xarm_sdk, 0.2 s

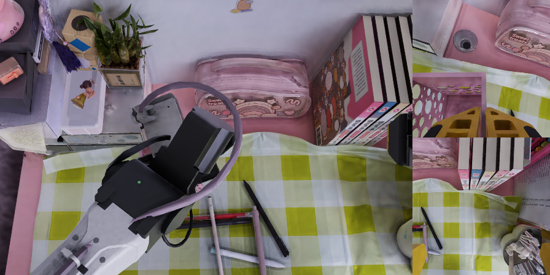R 274 -270 305, 44 3 -90, 1 -100 -3, 94. L 311 65 176, 60 -2 -80, 27 -93 23, 2. Camera 61 31 813, 39 -1 -92, -2 -100 0
right.set_servo_cartesian([274.0, -269.6, 305.1, -178.0, -26.1, -0.2])
right.set_gripper_position(850)
left.set_servo_cartesian([310.7, 64.7, 175.6, 164.0, -33.7, 25.2])
left.set_gripper_position(16)

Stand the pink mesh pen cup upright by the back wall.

right.set_servo_cartesian([274.0, -269.5, 305.2, -178.0, -26.2, -0.2])
left.set_servo_cartesian([329.3, 54.8, 175.3, 175.0, -42.4, 10.3])
left.set_gripper_position(0)
